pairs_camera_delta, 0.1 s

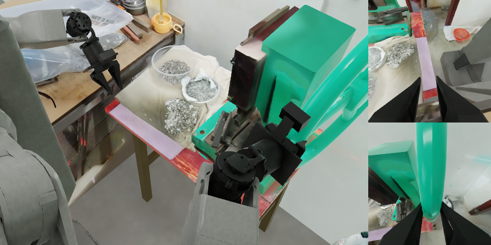R 210 32 768, 67 -27 69, 66 63 -40, 34. L -207 -101 1199, 47 87 16, -78 49 -39, 33. Camera 1004, 1 -60 -80

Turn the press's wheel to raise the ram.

R: position x=-1 y=+15 z=+20 rotation rx=+3.3 ry=+3.0 rz=-2.1 grip=-34 | L: position x=+0 y=+0 z=+0 grip=+1
